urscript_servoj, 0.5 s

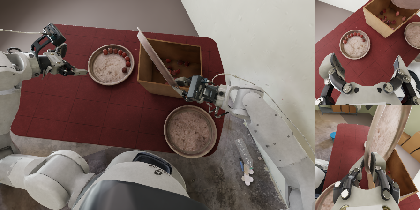R joints 14 -53 -14 -91 -11 -44 -3, 418 76 330, -9 97 -20, 96 14 25, 12. L joints 129 -30 -162 -117 -8 -20 -77, 355 446 329, 73 -32 -61, -39 -92 1, 126. Camera 151 17 899, 29 14 -95, 44 -90 0
servoj([0.2505, -0.9308, -0.2506, -1.5835, -0.1957, -0.7599, -0.0546]) # right
rq_move(230) # right
servoj([2.2453, -0.5199, -2.8266, -2.0336, -0.1467, -0.3514, -1.3394]) # left
rq_move(0) # left

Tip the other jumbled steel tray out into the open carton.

servoj([0.3486, -0.8597, -0.1956, -1.7955, -0.4361, -0.8001, -0.0111]) # right
rq_move(255) # right
